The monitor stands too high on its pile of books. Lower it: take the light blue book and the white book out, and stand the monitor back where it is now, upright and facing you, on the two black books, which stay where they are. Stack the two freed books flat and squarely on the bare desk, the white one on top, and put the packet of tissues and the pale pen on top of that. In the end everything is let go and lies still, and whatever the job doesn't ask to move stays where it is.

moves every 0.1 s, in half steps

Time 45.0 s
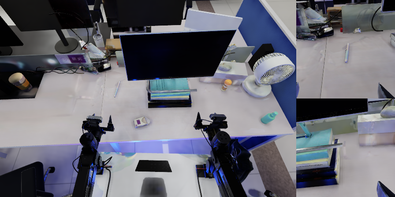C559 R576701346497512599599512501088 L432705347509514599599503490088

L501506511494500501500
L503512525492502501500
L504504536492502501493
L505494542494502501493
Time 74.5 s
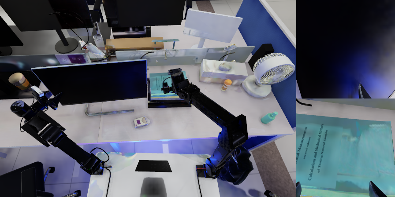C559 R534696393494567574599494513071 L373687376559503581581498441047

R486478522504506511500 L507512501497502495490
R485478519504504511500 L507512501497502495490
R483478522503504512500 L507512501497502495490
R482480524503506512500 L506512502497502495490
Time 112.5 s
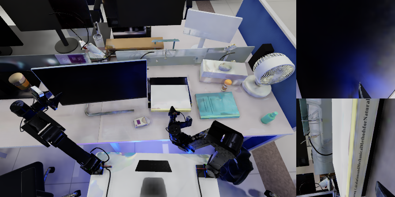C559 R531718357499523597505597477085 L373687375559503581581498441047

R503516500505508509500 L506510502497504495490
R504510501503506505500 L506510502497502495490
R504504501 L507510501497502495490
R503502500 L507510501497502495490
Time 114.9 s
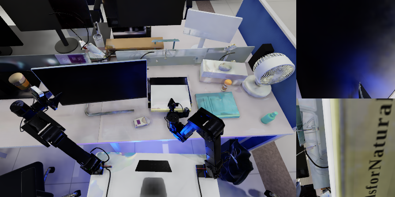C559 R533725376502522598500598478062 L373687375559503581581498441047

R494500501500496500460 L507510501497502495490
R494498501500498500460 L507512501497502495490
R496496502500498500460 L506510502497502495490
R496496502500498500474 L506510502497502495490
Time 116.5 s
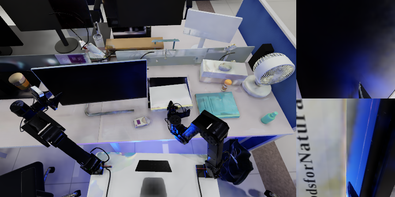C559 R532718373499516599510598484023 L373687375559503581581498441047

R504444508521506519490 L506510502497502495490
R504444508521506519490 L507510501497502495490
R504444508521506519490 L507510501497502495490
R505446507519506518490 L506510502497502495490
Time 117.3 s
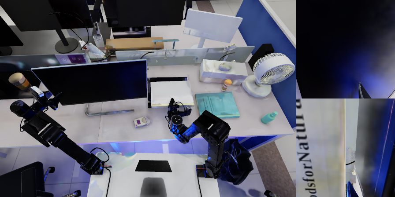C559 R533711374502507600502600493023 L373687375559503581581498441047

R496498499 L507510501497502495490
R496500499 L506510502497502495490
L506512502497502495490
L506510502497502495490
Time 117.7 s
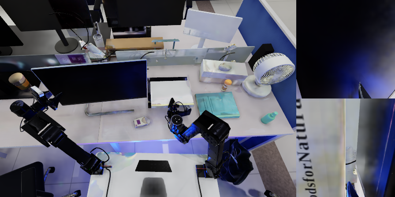C559 R532711374502507600502600493023 L373687375559503581581498441047

L506510502497502495490
L507510501497502495490
L507510501497502495490
R531500496 L506510502497502495490
R559502493 L506512502497502495490
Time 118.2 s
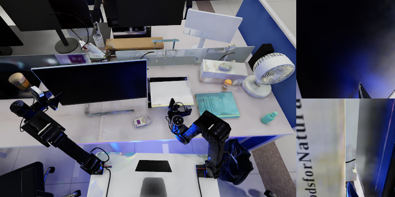C559 R534712373499507600502600493023 L373687375559503581581498441047

R558500494 L506510502497502495490
R562494495 L506510502497502495490
R565490492 L507510501497502495490
R573492491 L507510501497502495490
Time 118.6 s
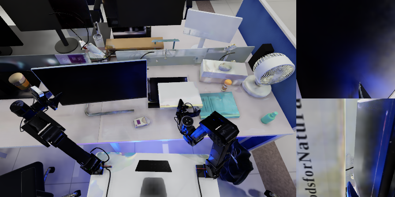C559 R547712372501508600502600492023 L373687375559503581581498441047

R549494495 L506510502497502495490
R549494495502502501490 L506510502497502495490
R555492492 L506510502497502495490
R571492490 L507510501497502495490
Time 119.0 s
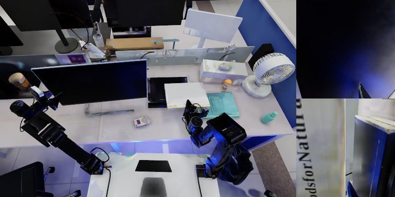C559 R558712370501509600501600491023 L373687375559503581581498441047

R552492495 L507510501497502495490
R549490495 L506510502497502495490
R553488493 L506510502497504495490
R556490490 L506510502497502495490
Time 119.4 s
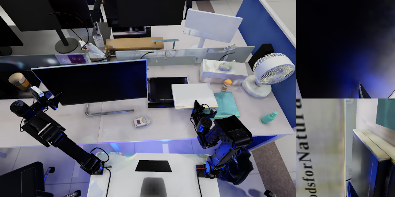C559 R569713369502510599500599490023 L373687375559503581581498441047

R566488491503502500490 L507510501497502495490
R567486492 L507510501497502495490
R551488494 L506510502497502495490
R552498492 L506510502497502495490
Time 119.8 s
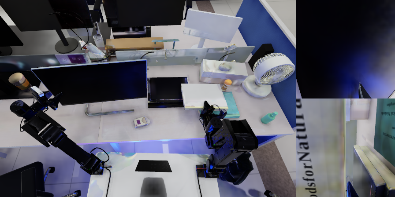C559 R582712368505510599499600490023 L373687375559503581581498441047

R557498492 L506510502497502495490
R546496493 L506510502497502495490
R551500494498498499490 L506510502497502495490
R556502496494496498490 L506510502497502495490
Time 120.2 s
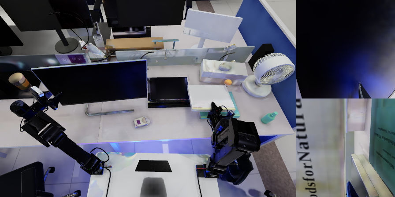C559 R593713367504512599498599488023 L373687375559503581581498441047

R545502497494494498490 L506510502497502495490
R551512497491498498490 L506510502497502495490
R556520496487496497490 L506510502497502495490
R540516498488494499490 L507510501497502495490
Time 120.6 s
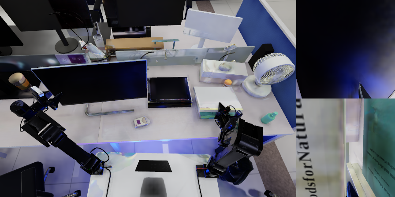C559 R604715366505518598498598482023 L373687375559503581581498441047

R528522499487496500490 L507510501497502495490
R517526501487494500490 L506510502497502495490
R508534503484490500490 L506510502497502495490
R503544505483494499490 L506510502497502495490
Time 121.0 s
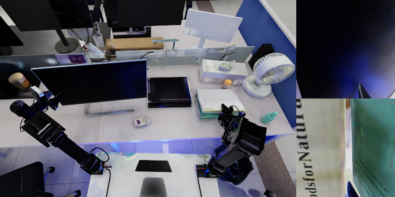C559 R609719366505526597498597474023 L373687375559503581581498441047

R498534503487494500506 L507510501497502495490
R494518501494496501500 L507510501497502495490
R493508502498496503514 L506510502497504495490
R494508501496496502506 L506510502497504495490
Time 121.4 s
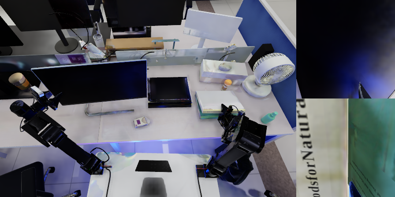C559 R610721367505527596500596473031 L373687375559503581581498441047

R494516498489496504507 L507510501497502495490
R491524495481496505500 L507510501497502495490
R491526495475496506510 L506510502497502495490
R491530495472498506508 L506510502497502495490
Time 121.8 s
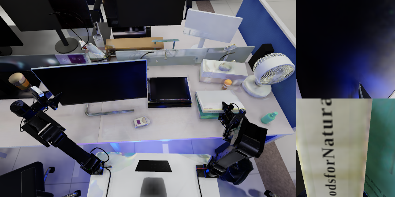C559 R610719368504531595501595469041 L373687375559503581581498441047

R491536493469498507514 L506510502497502495490
R491538493467498507510 L507510501497502495490
R490542490464498507515 L506510502497502495490
R490544487461498508510 L506510502497502495490
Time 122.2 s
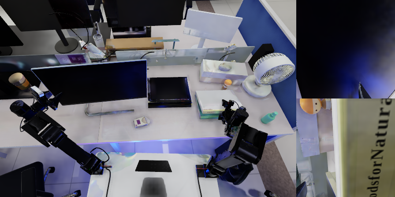C559 R610719370505542591501591458061 L373687375559503581581498441047

R490550487458498508515 L506510502497502495490
R490556484455500508510 L507510501497502495490
R488560480455500508512 L507510501497502495490
R487560477457500510507 L506510502497502495490
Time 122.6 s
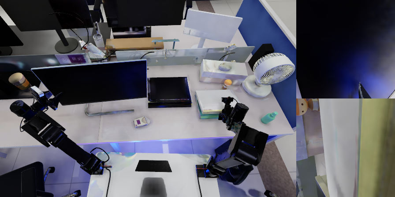C559 R610721372505555583501583445078 L373687375559503581581498441047

R486554459467498510500 L506510502497502495490
R486548440475498509500 L507510501497502495490
R484542429480498510500 L507512501497502495490
R483540431481498511500 L506510502497502495490
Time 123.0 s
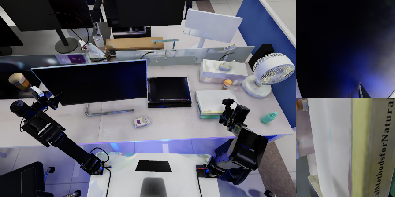C559 R610723366506559580501581441080 L373687375559503581581498441047

R483538434481496511500 L506510502497502495490
R481538434481496511500 L506510502497502495490
R480522438484496510500 L507510501497502495490
R479508446484496510500 L507510501497502495490
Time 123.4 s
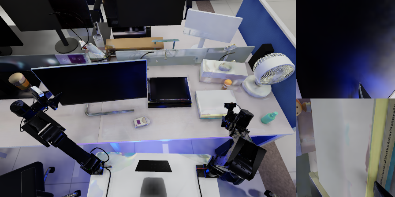C559 R611718360507557582504582443080 L373687375559503581581498441047

R478512444479496514500 L506510502497502495490
R474522442474498517500 L506510502497502495490
R473534453475498519500 L506510502497502495490
R474548462475498519500 L507510501497502495490
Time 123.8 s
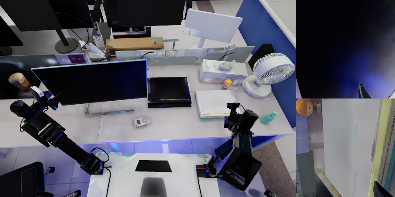C559 R611713356507557582505582443080 L373687375559503581581498441047

R476556466475498519500 L507510501497502495490
R479552468476498517500 L506512502497502495490
R478552470476500517500 L506510502497502495490
R478552470478500518500 L507510501497502495490
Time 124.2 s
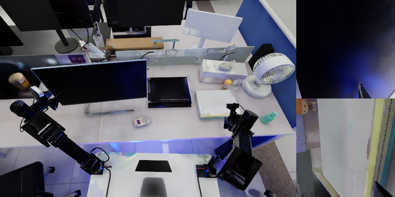C559 R611715355506559580503580441080 L373687375559503581581498441047

R481546472480500515500 L507510501497502495490
R483534479486500512500 L506512502497502495490
R488522486489500507500 L506510502497502495490
R493512492493500505500 L507510501497502495490
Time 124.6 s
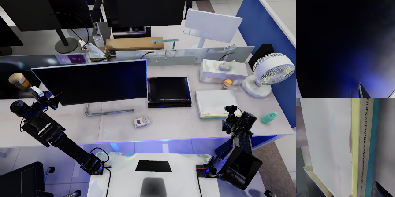C559 R609719353503564577500577436080 L373687375559503581581498441047

R497506495 L507510501497502495490
R498502499 L506510502497502495490
R500500500 L506510502497504495490
L506510502497502495490
R488486503507492495500 L507510501497502495490
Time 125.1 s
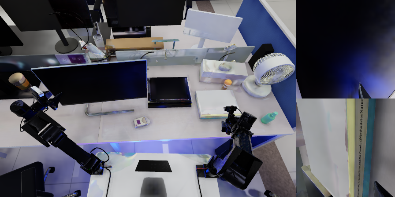C559 R608719352502565576499576435080 L373687375559503581581498441047

R472472506513486490500 L507510501497502495490
R457458510521478486500 L506510502497502495490
R450450512525474481500 L506510502497502495490
R446444514526472480505 L507510501497502495490
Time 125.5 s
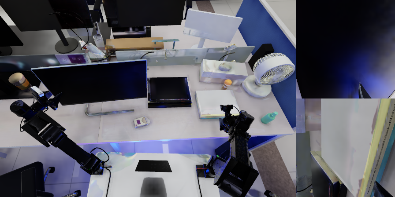C559 R602713353498557582512582444080 L373687375559503581581498441047

R446442514529472479505 L507512501497502495490
R439444516528472481505 L506510502497502495490
R434444517529472479500 L506510502497502495490
R434454517529472479500 L506512502497502495490
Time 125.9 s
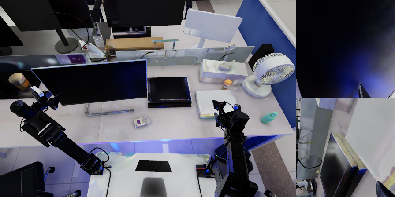C559 R588702356485541590533588466086 L373687375559503581581498441047

R436464516527474478500 L506510502497502495490
R444472517527476478500 L506510502497502495490
R449476516530476478500 L506510502497502495490
R445480518530474478500 L507510501497502495490
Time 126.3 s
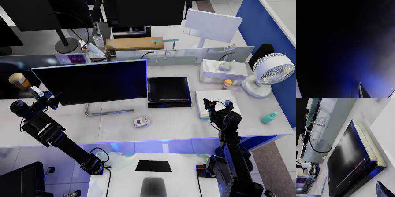C559 R576698359473529592548587487086 L373687375559503581581498441047

R437480519532474479500 L507510501497502495490
R431478520533474477500 L506510502497502495490
R433478521533474477500 L506510502497502495490
R433478521533476477500 L507510501497502495490
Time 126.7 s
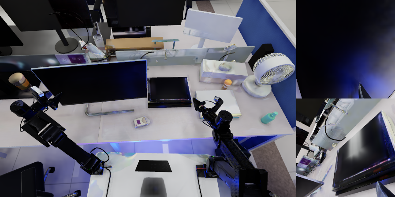C559 R562696362458517589559580512086 L373687375559503581581498441047

R432480518533476477500 L507510501497502495490
R432480518533476480500 L506512502497502495490
R434480519533474480500 L506510502497502495490
R431474520534474479500 L506510502497502495490
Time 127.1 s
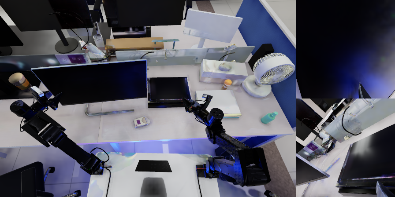C559 R549695366445509583564569535086 L373687375559503581581498441047

R428474517534472479500 L507510501497502495490
R428478517533472480500 L507510501497502495490
R429480516533472480500 L506510502497502495490
R428480515533474480500 L506510502497502495490
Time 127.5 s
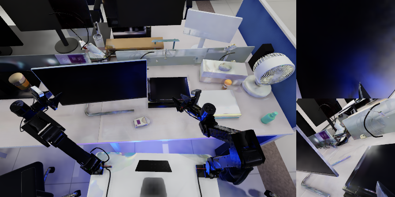C559 R535692369431503572562552558086 L373687375559503581581498441047

R428480515533474480500 L506510502497502495490
R428484515532472482500 L507510501497502495490
R429484516530472481500 L507510501497502495490
R437486512530472481500 L506510502497502495490
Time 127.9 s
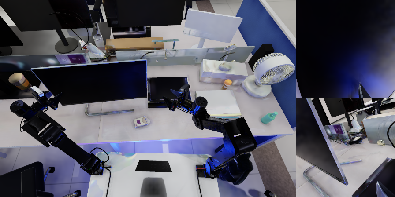C559 R521690372419499558555532577086 L373687375559503581581498441047

R447490509530472481500 L506510502497502495490
R449498511524478483500 L507510501497502495490
R450498512518482486500 L506510502497502495490
R457500510513488490500 L506510502497502495490
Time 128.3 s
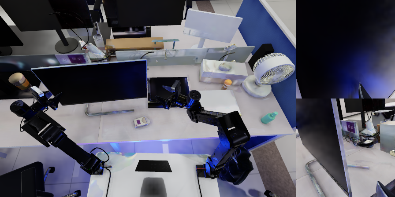C559 R511689375411500546545516588086 L373687375559503581581498441047

R467500510511492493500 L507510501497502495490
R474500507508494493500 L507510501497502495490
R479500507507494495500 L506510502497502495490
R483500505507494495500 L506510502497502495490
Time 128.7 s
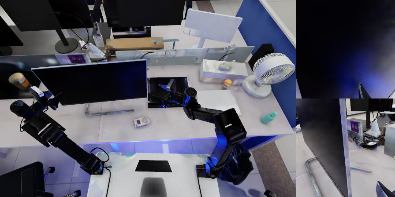C559 R506689376409501542542510590086 L373687375559503581581498441047

R485500506505494497500 L507510501497502495490
R485500506505494497500 L507510501497502495490
R485500506505494497500 L506510502497502495490
R485500503505494497500 L506512502497502495490
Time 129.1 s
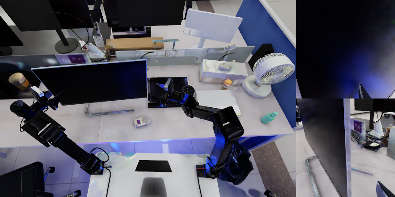C559 R504689377408502539539506592086 L373687375559503581581498441047

R490500503504496498500 L506510502497502495490
R494500501 L507510501497502495490
L507510501497502495490
L506512502497502495490
L506510502497502495490
L507510501497502495490
L507510501497502495490
L506510502497502495490
L506510502497502495490
L507510501497502495490
L507510501497502495490
L506510502497504495490
L506510502497502495490
L507510501497502495490
R485500509 L507510501497502495490
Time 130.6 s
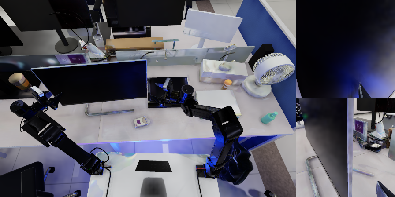C559 R503689378407502537537505593086 L373687375559503581581498441047

R470500519 L507510501497504495490
R457502525 L506510502497502495490
R457504525498500499500 L507510501497502495490
R472504516 L507510501497502495490
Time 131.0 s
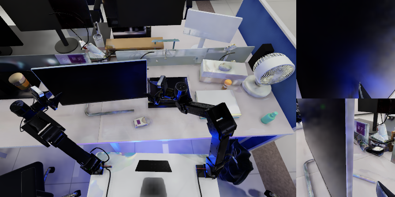C559 R495689382407502536536504593086 L373687375559503581581498441047

R477504513498500499490 L506510502497502495490
R476502514500502500490 L506512502497502495490
R475502513498502499494 L507510501497502495490
R485502509 L506510502497502495490
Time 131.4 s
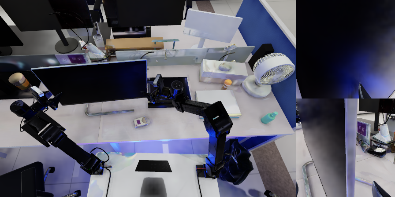C559 R490689383407502535535504593077 L373687375559503581581498441047

R489502507498502499491 L506510502497502495490
R489504507500502500491 L507510501497502495490
R487504507500502500494 L506512502497502495490
R487500507 L506512502497502495490
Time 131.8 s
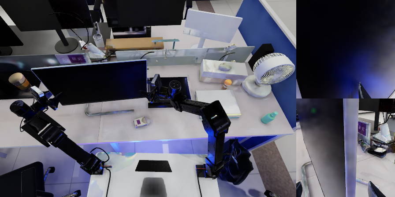C559 R488690384407503536536505593068 L373687375559503581581498441047

R487498507 L506510502497502495490
R489500507 L506510502497502495490
R495504506498500499460 L507510501497502495490
R499502504498500499460 L506510502497502495490
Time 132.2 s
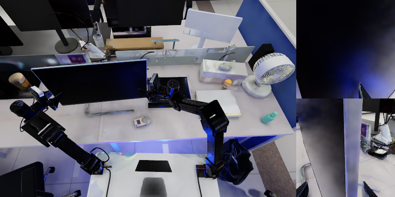C559 R486689385407503536536504593045 L373687375559503581581498441047

R500502503500502500460 L506510502497502495490
R502502501500502500464 L507510501497502495490
R499500494500498500476 L507510501497502495490
R499500494498498499476 L506510502497502495490
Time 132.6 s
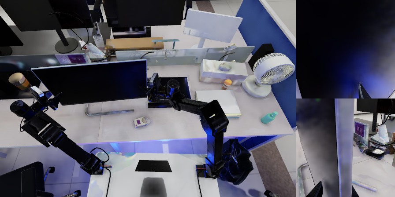C559 R486689386407503537537503593024 L373687375559503581581498441047

R498500496498498499476 L506510502497502495490
R498502496 L506510502497502495490
R498502496 L506510502497502495490
R498500496 L506510502497502495490
R498502496 L506510502497502495490
R498502496 L507510501497502495490
R498502496 L506510502497502495490
R498502496 L508510503497504495490
R498502496 L506510502497502495490
R498502496 L507510501497502495490
L507510501497502495490
L506510502497502495490
L506510502497502495490
L507510501497502495490
R498470496509498505490 L507500501500504500490
R499440494521498509490 L509488502505504507490
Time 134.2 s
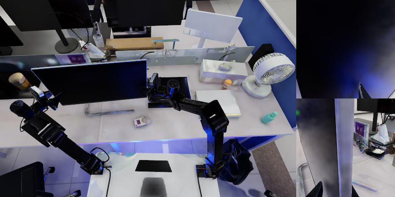C559 R486689386407503537537503593024 L373687375559503581581498441047

R499424494527498511490 L509482502507504511490
R501396493539498515490 L509472502510504516490
R502368491548500520490 L507462501514504521490
R501348488556500523490 L506456499516504525490
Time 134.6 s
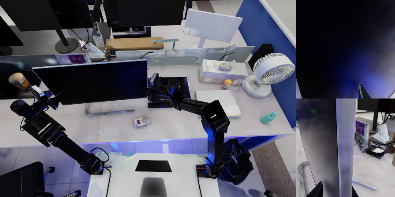C559 R487689386407504537537502593023 L374686376559503581581498441047

R499352489553500523490 L505458497517504524490
R497356490553500523490 L504460495516502522490
R497334488553500523490 L504438495516502522490
R497336488553500523490 L502442497516502522490
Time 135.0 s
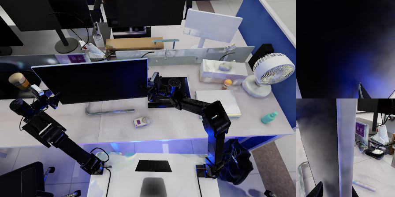C559 R487688386407504537537502593023 L374685376559503581581498441047

R497344488553500523490 L501448496516502522490
R497330488551500522490 L502438494516502522490
R497334488551500522490 L502444494514502521490
R498342486553500523490 L504448495514504521490
